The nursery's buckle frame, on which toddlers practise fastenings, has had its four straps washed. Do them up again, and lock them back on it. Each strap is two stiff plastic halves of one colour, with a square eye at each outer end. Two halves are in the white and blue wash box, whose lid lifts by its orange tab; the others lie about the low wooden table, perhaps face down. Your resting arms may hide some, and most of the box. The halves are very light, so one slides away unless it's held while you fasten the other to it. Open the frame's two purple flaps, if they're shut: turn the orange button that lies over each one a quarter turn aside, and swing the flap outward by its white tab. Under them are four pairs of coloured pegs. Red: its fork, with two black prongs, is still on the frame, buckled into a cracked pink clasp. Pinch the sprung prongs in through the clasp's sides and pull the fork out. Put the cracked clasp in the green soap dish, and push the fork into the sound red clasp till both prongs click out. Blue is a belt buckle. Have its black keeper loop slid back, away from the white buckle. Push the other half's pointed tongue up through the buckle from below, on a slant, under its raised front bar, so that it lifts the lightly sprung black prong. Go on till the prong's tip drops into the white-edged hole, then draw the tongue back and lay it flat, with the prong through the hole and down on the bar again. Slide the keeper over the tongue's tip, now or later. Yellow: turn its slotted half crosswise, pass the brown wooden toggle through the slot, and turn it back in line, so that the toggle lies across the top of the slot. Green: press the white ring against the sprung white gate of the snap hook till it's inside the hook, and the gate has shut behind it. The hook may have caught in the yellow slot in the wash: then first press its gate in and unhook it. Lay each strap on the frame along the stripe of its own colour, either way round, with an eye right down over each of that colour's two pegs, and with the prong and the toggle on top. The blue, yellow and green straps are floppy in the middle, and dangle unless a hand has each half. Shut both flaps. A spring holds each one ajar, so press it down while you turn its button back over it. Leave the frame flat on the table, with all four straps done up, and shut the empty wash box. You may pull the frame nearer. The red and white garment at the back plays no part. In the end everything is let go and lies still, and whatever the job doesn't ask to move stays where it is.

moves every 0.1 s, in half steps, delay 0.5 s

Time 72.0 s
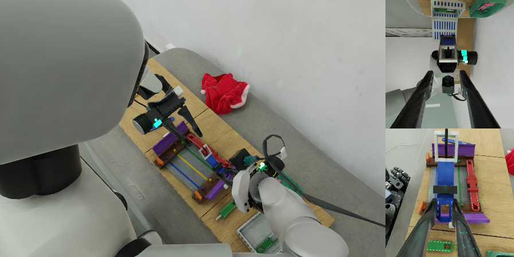C557 R518645322437550560569500573018e539594264 L504633335566542437569500573032e443586364

L501498499497500500500e500500500
L507494493490498498500e501506499
L514486483482494495500e503514500
L520478475473490492500e503520500
L527472471463486491500e504526499
L532466469455482491500e506534497
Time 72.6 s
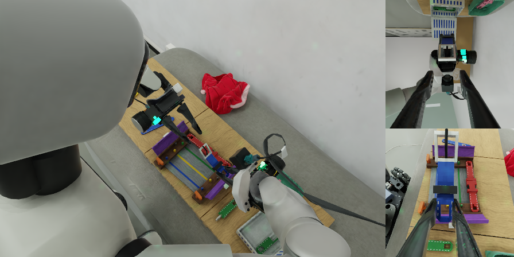C557 R518644322437550560569500573018e539593264 L503632335566541437569500573032e443586364

L533460474446480491500e504538496
L534454481441476491500e503544494
L535452494436470492500e500548492
L532452508428468495500e499552490
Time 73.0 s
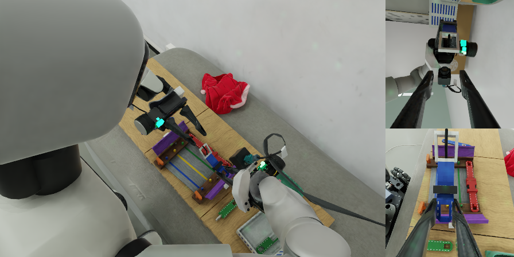C557 R518644322437550560569500573018e539593264 L508628331572525436563512576032e443590364

L529458522424466496500e495554486
L523466539421460499500e492558483
L517478555417458503500e488558479
L510496568414458506500e485558476
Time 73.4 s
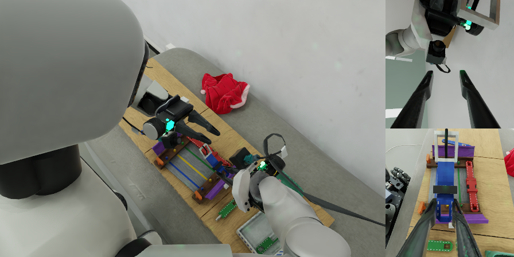C557 R518644322437550560569500573018e539593264 L514619328583498444552538576032e443597364

L500514578411456508500e481558471
L490534585411456511500e476556467
L477552586411458514500e472554466
L465570581412458516500e468550461
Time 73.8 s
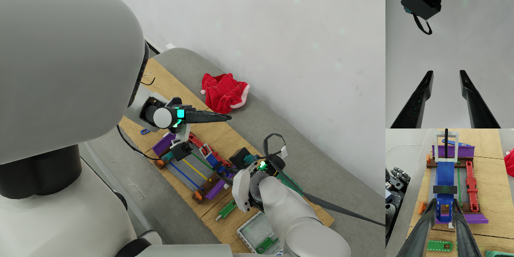C557 R518644322437550560569500573018e539593264 L520610336595472485532581550032e441610360

L452582571412458516500e467546460
L441592560415460516500e464542457
L433598548419464514500e463536456
L426600536421466513500e460530455
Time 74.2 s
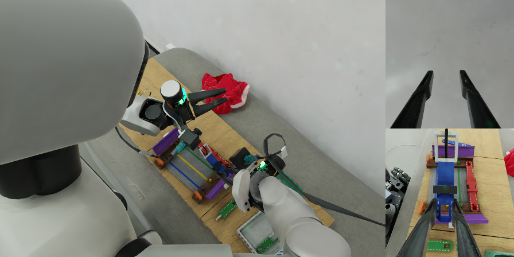C557 R518644322437550560569500573018e539593264 L518616354594486533516599494032e436622354

L420596521426466513500e461526454
L418588510431468512500e461520454
L418580501436472509500e463516456
L419570497443474505500e462512458
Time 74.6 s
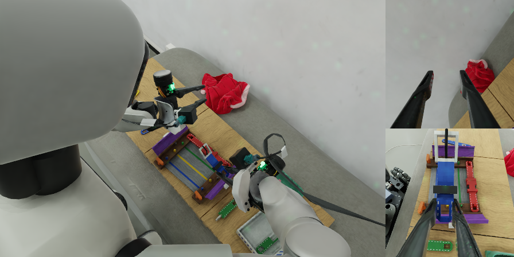C557 R518644322437550560569500573018e539593264 L506635368579526555516578440032e429630345

L422562492449474505500e465508461
L429552488456478504500e471504464
L438540485463482502500e474502467
L445530486470484501500e476500473
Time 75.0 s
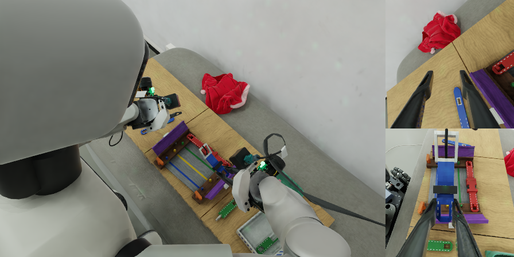C557 R518644322437550560569500573018e539593264 L489654371563560549529540413032e421635336

L458522488477486500500e482498478
L469516491484490501500e488500484
L483510494490494501500e494500491
L494504497e499500496
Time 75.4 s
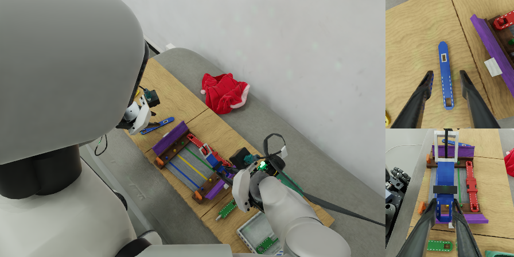C557 R518644322437550560569500573018e539593264 L474665369555576536543511410032e414636329

hold
hold
hold
hold
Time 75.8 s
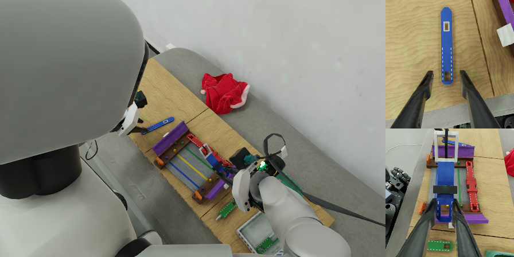C557 R518644322437550560569500573018e539593264 L467668367552580530550501413032e411636325

L503510500
L507520504
L511522506
L511520506500502500500
L507516502
L503512500
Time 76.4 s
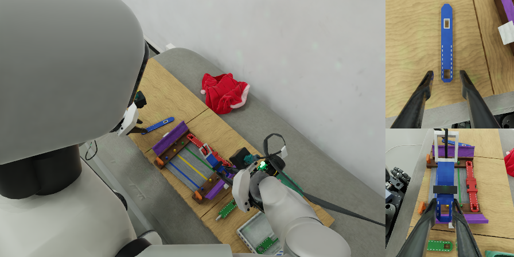C557 R518644322437550560569500573018e539593264 L467669367552580530550500413032e412636325

L500512500
L500512500
L503508500501502499468
L503502500501502499468
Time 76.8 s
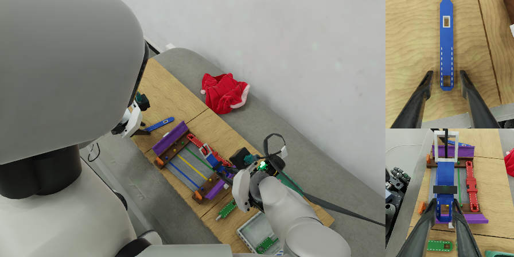C557 R518644322437550560569500573018e539593264 L469673368552580529550500413032e413637326

L500500500500500500482
L500500500500500500485
L500500500500500500485
L500500500500500500485
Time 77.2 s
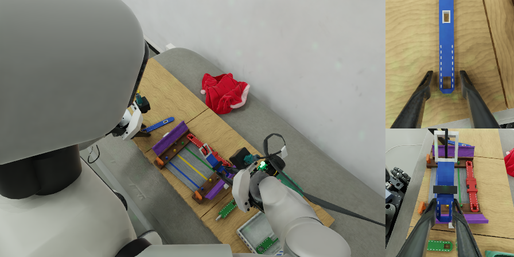C557 R518644322437550560569500573018e539593264 L469676368552580529549500413018e414637326

L500478500
L500456500
L516440488500512500490
L534434472500524500490
L543430467501528499490
L543430467501528499490
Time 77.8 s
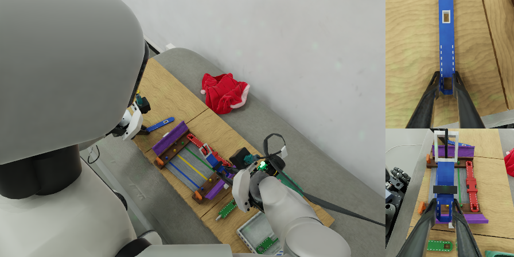C557 R518644322437550560569500573018e539593264 L469675368552580529549500413016e414637326

L526460483503516500490
L507488499
hold
hold
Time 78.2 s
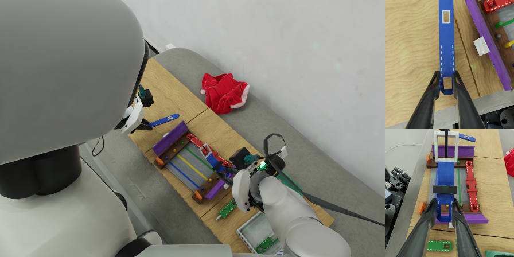C557 R518644322437550560569500573018e539593264 L475661363556580521537499407016e414636328

R500508503 L501504499500516494490
R499516504 L503508497497530489490
R494522506497498500490 L500510500496532490490
R494522506 L500508500497532489490
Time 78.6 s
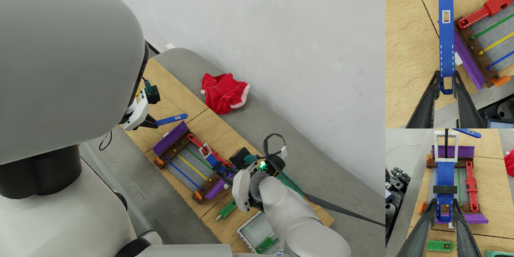C557 R518644322437550560569500573018e539594264 L478656361557580518530500405016e416636331

R494520503 L501508499499534487490
R494520503 L501510499497534489490
R494522506 L501510499496534490490e491476542
R494522506499498499490 L501508499497534489490e491474545
R496520504 L500508500499534490490
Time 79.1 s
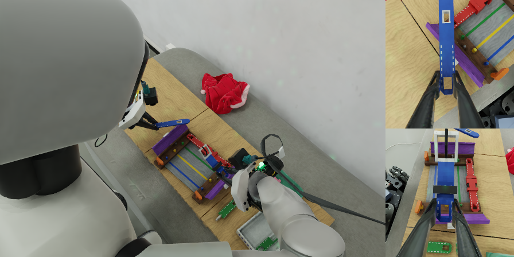C557 R518647323437550559569500573018e538595266 L479657360565576503509496400016e414635334

R496520504 L501510499499532490490
R493522504 L500510500499534490490
R493522504499498501490 L499510501500534492490
R494520506 L499508504502534490490
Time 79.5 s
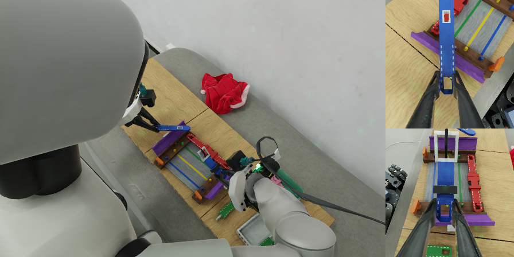C557 R517651324437551559569500573018e538598268 L479659359571569483482494402016e413631340

R494520506 L500508503500534489490
R494520503 L500508506500534492490
R494520503499498499490 L503506500499534490490
R496512504 L504502501502520493490
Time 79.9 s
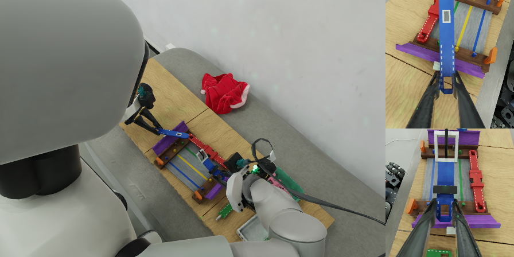C557 R516656325437552558568500573018e536601271 L480661358569561461455495411016e415620354

R483482522 L524478488
R468456542 L544454474
R477466534 L530466485e511474511
R493490510 L509490497e510484507
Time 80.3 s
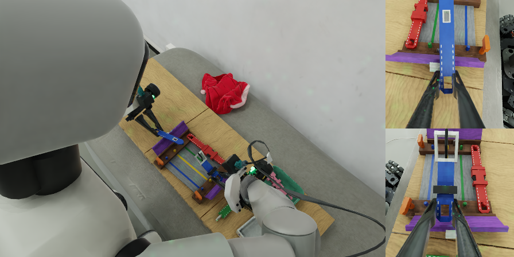C557 R515660326437552557568501574018e535603273 L480663358562554443433499425016e424612361

hold
hold
hold
L506494497
